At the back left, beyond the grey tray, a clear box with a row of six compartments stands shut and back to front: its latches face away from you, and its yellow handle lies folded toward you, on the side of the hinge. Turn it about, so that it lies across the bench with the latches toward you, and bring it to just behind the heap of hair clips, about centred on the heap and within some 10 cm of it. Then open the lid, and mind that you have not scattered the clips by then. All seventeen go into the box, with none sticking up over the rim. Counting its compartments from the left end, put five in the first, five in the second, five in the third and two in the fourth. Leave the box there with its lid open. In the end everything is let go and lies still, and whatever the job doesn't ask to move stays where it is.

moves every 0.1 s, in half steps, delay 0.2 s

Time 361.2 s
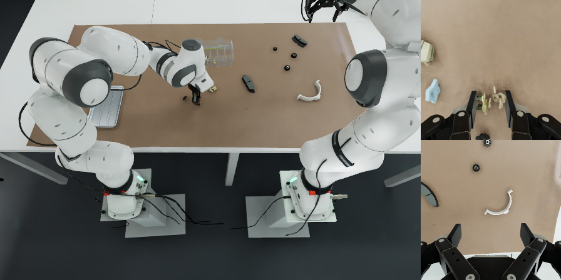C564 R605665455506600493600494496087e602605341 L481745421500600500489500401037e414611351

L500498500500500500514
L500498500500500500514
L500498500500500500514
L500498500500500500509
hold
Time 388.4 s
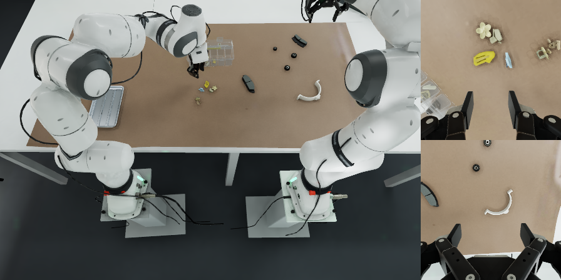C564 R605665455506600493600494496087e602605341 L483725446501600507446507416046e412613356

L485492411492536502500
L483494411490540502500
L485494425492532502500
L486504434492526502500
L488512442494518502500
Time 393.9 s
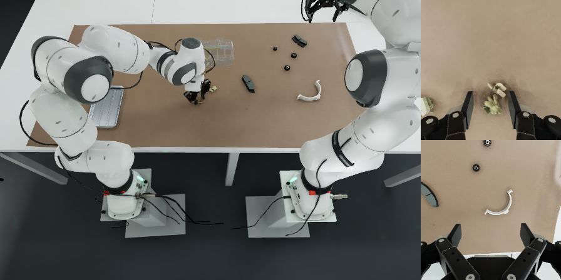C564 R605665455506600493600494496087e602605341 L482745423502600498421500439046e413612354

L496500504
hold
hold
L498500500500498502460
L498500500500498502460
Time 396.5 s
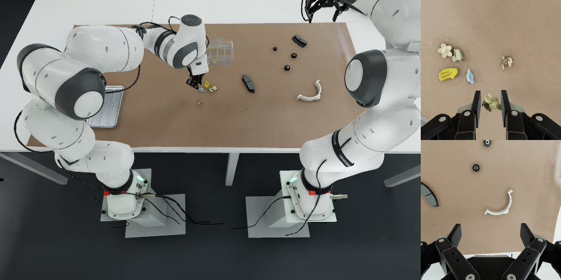C564 R605665455506600493600494496087e602605341 L482722428499600502454502411028e412609342

L499414520494446498490
L501414520494448496490
L498436510494464498490
L498460500494480498490
L498478490494490498490
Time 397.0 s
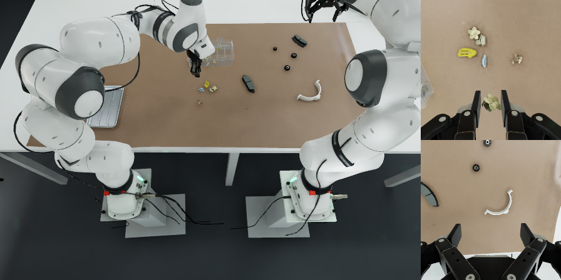C564 R605665455506600493600494496087e602605341 L483709434499600502486502401028e412609342

L497488486494496498490
L497490486494498498490
L497490486494498498490
L497490486494498498490
L497490486494498498490
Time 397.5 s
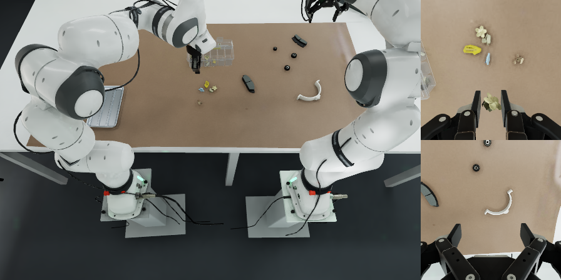C564 R605665455506600493600494496087e602605341 L483706436499600503491503400028e412609342

L497490486494498498490
L497490486494498498490
L498490488
L498488488
L498488488
L498488490
L498490492
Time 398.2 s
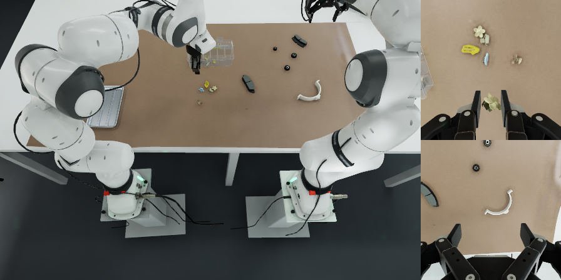C564 R605665455506600493600494496087e602605341 L483706435500600501493501400028e412609342

L500490492
L498490492
L498492492
L498492494
L498492494
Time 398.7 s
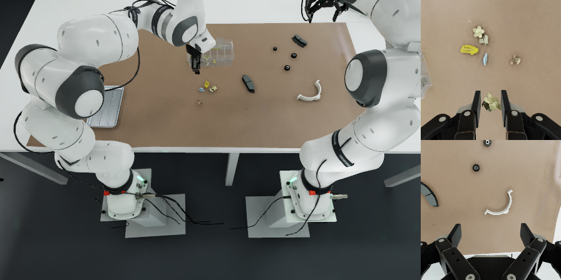C564 R605665455506600493600494496087e602605341 L483706435500600500493500400027e412609342

L498492494
L498492494
L498492494
L498494494
L496494496
L496496498
L496500498
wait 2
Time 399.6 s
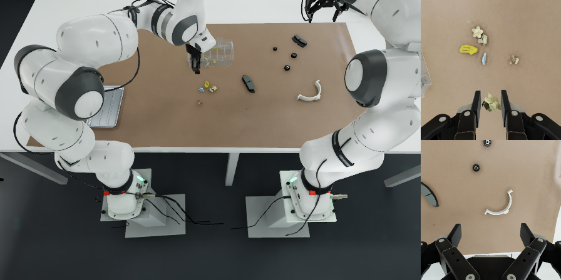C564 R605665455506600493600494496087e602605341 L483705434500600500494500400027e412609341

hold
hold
hold
hold
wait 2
L495508518500518500490
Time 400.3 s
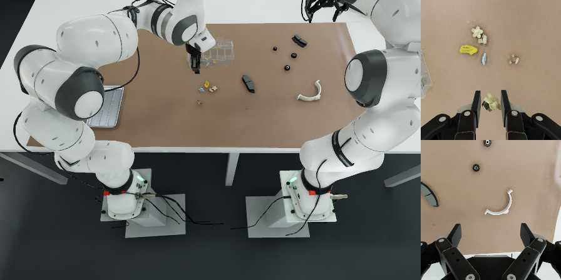C564 R605665455506600493600494496087e602605341 L483705434500600500493500400027e412609341

L491514538500534500490
L488518558500546500490
L491524574500552500490
L495530588500554500490
L502536596500556500490
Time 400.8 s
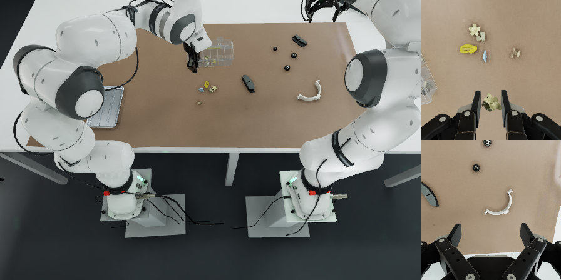C564 R605665455506600493600494496087e602605341 L480705436500600500476500403027e412609342

L504540600500556500490
L506542602500556500490
L506540602500556498490
L506540602500556498490
L504538602502556500490
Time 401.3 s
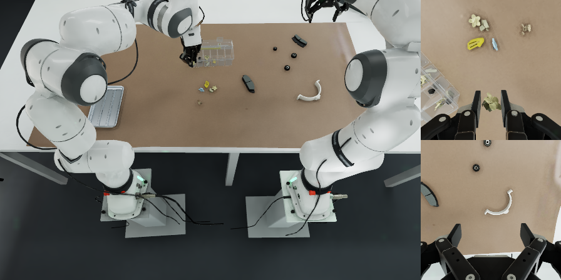C564 R605665455506600493600494496087e602605341 L477708448500600499443499418027e411611352

L502540600502556500490
L502540600500556500490
L500542598500556500490
L498542598500556502490
L496544596500556502490
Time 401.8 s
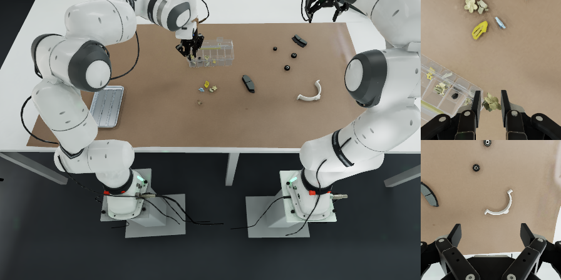C564 R605665455506600493600494496087e602605341 L475712461501600500417501444027e410616364

L496544596498554502490
L496544594498554502490
L497550590498552502490
L497556584498548502490
L500552566498532502490
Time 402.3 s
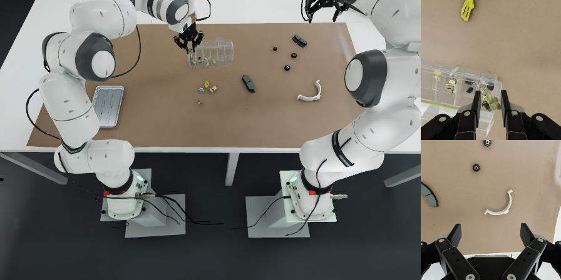C564 R605665455506600493600494496087e602605341 L473715474501600500403501477027e409622374

L504556552500518502490
L504554544500508504490
L503554538
L505546534
L507546534
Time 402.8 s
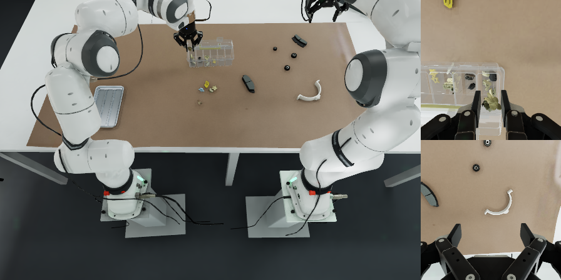C564 R605665455506600493600494496087e602605341 L471721480501600499400501494027e408628381

L509546532
L509548532
L509550534
L511552534
L511550534
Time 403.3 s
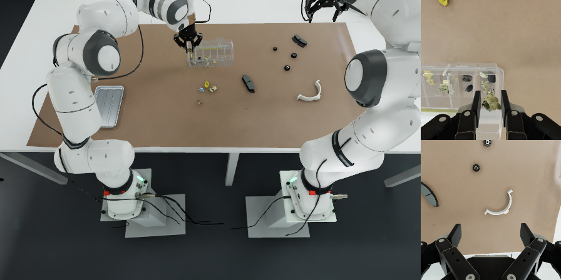C564 R605665455506600493600494496087e602605341 L471724481501600498400501495027e408629383

L509544534
L509538532
L509534532
L509532532
L509532532
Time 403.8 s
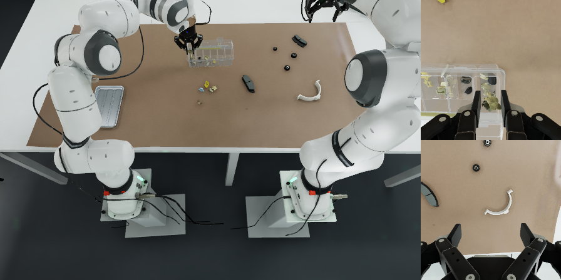C564 R605665455506600493600494496087e602605341 L471726482501600498400501495027e408631385

L509532530
L509534530
L509534530
L509534530
L509534530
L509534530
L509532526
L509528518
L506518510
L502506504
L498496500
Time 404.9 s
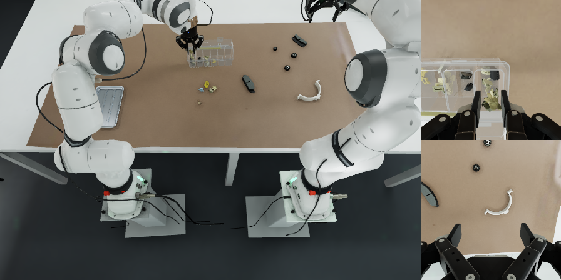C564 R605665455506600493600494496087e602605341 L472730485500600500400500496027e409634387

L496490496
L494490494
L494492492
L494494492
L494494490
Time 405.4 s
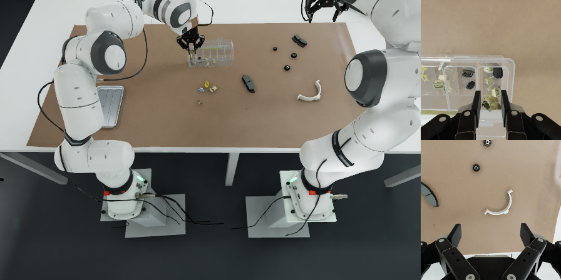C564 R605665455506600493600494496087e602605341 L473731487500600500400500495027e410635388

L494494490
L494494490
L494494490
L494494490
L494494490
L494494490
L494494490
L494496490
L494498490
L494500490
L494500494
L496500496
L496500500
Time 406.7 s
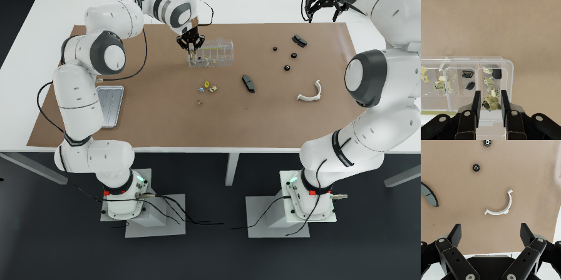C564 R605665455506600493600494496087e602605341 L473730486500600500400500495027e410634388

L496502500
L496502500
L496502500
L496500500
L496500502
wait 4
L498500500500500498514
L500500500500500498507
L500500500500500498507
hold
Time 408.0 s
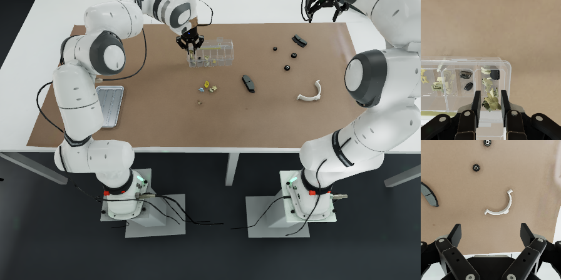C564 R605665455506600493600494496087e602605341 L472730486499600500400499495030e409634387

L504500498
L504500498
L504500498
L504500498
L504500500
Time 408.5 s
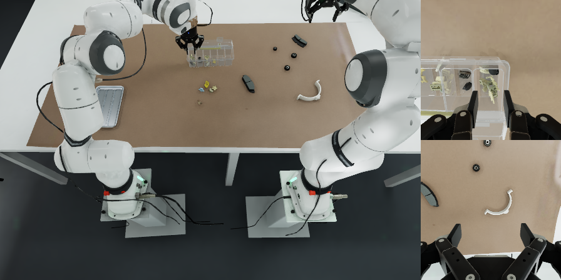C564 R605665455506600493600494496087e602605341 L472730485499600500400499495034e409634387

L504500500
L504500500
L504500502
L504482502
L504462502
L518462497500484498492
L534468493498468498492
L546480490496456498492
L556490490496450498500
L560494492496448498500
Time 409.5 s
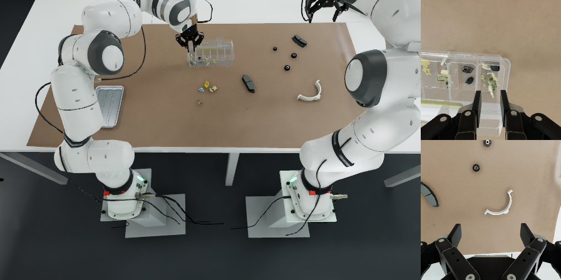C564 R605665455506600493600494496087e602605341 L473725485499600502401499486026e410632386

L558496496496446498500
L558496498496446498500
L558498502496446498500
L558500502496446496500
L560502504496446496500
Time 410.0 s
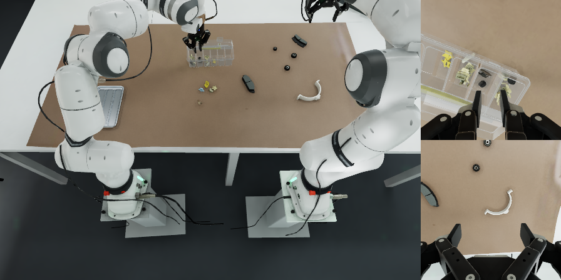C564 R605665455506600493600494496087e602605341 L481723482499600502411500454026e414632385

L562506504496446496500
L562508504496446496500
L564510504496446496500
L564510504494446496500
L564510504494446498500
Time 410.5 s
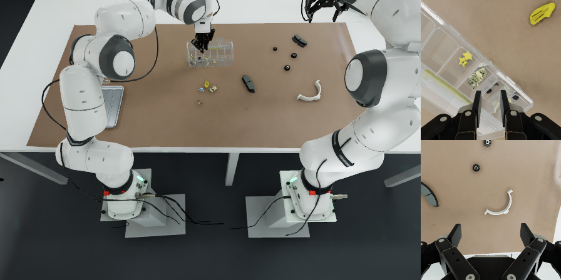C564 R605665455506600493600494496087e602605341 L489721480499600502432501426026e418633384

L564510506494446498500
L566510506496446498500
L568512505496448496500
L566512504496448496500
L564512504496446496500
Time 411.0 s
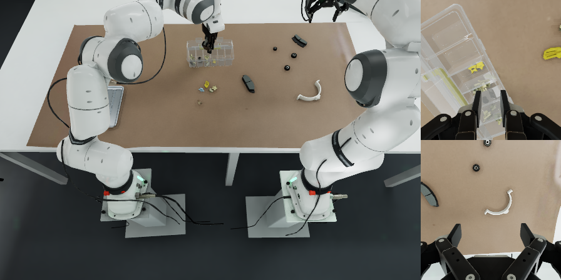C564 R605665455506600493600494496087e602605341 L498720479499600502462501408026e424635385

L560514504496446498500
L558518504496446498500
L552530504496458498500
L546538504496470498500
L538540507496482498500
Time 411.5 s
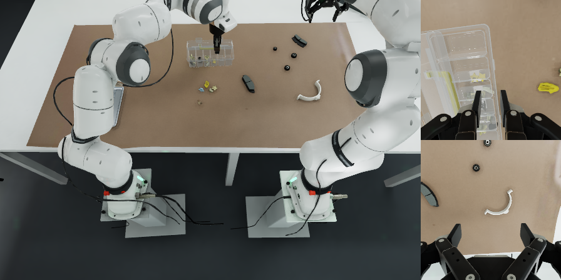C564 R605665455506600493600494496087e602605341 L506719478499600502495502400026e429638385

L530540509496490498500
L526538511496494498500
L524536511
L524536511
L524536509
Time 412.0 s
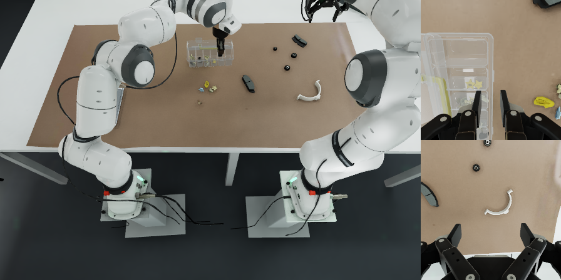C564 R605665455506600493600494496087e602605341 L508723477499600501505501400026e431641386

L524534509
L524528511
L524524511
L524520509
L524520509
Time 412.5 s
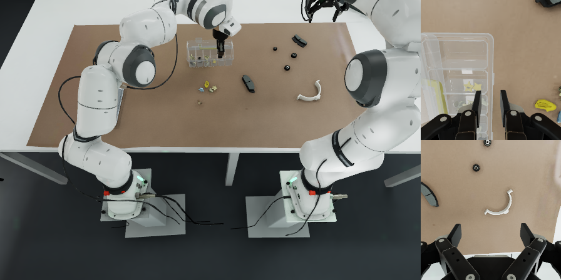C564 R605665455506600493600494496087e602605341 L508726477499600500505500400026e431642387

L524520509
L524520509
L524520511
L522520511
L522518509
L518514509
L518510509
L516508509
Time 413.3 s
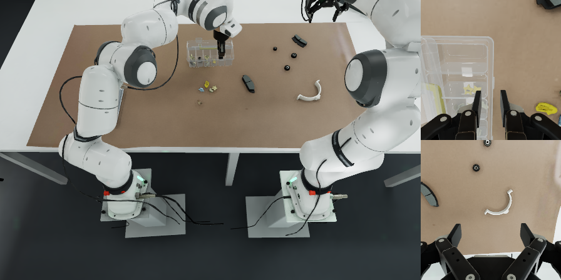C564 R605665455506600493600494496087e602605341 L509728477499600500505500400026e432643387

L516508509
L516510509
L516510507
L516510507
L516510507
L516510507
L516510507
L514510507
L510508506
L506504504
hold
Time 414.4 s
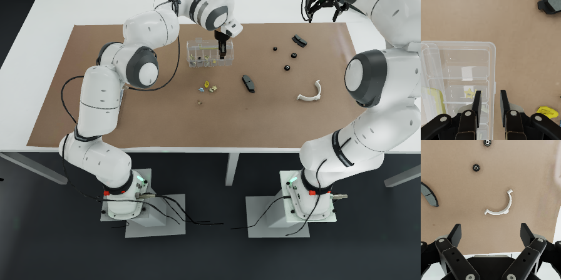C564 R605665455506600493600494496087e602605341 L511728478500600500506500400026e433644387

L498496502
L496496500
L496496498
L496496498
L496498496
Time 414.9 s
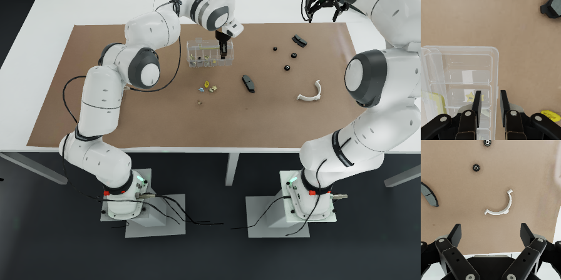C564 R605665455506600493600494496087e602605341 L512729478500600500506500400026e434646388

L496498496
L496498496
L496498496
L496496498
L496506498
L496514498
L496520498
L496518498
L498518498
L498518498
L496518498
L496520498
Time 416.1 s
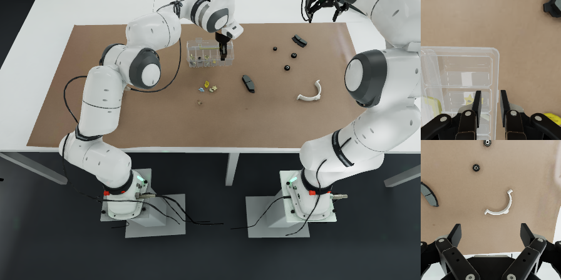C564 R605665455506600493600494496087e602605341 L512732478500600499506499400026e434647389

L496514496
L496510496
L494504496
L494502496
L494500496
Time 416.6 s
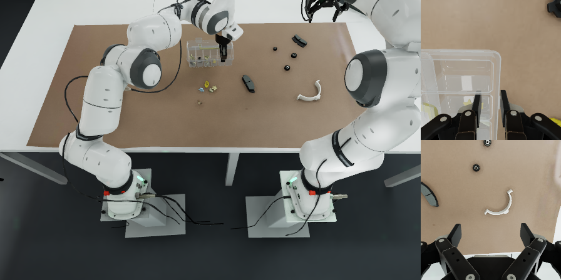C564 R605665455506600493600494496087e602605341 L512735479500600499506499400026e434648389

L494500496
L494500496
L494500496
L494500496
L494500494
L492500494
L492496496
L492494496
L492492496
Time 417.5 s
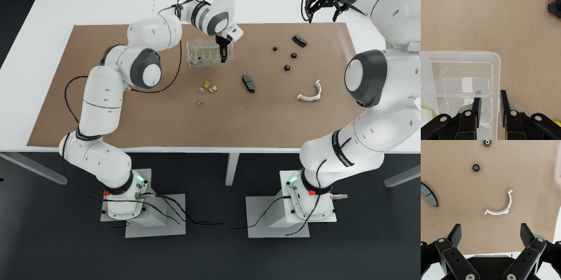C564 R605665455506600493600494496087e602605341 L512736478501600499506499400026e434648389

L492492496
L492492496502500502474
L492492496502500502474
L492492496502500502475
L492492496500500502491
L492490496
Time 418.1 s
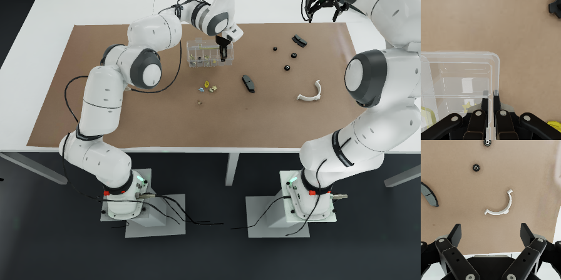C564 R605665455506600493600494496087e602605341 L512736479501600499506499400006e434648389

L492492496
L492490496
L492490496
L492492496
L492492496
L492490496
L490490488
L487492482
L485492477
L483490473
L483490475
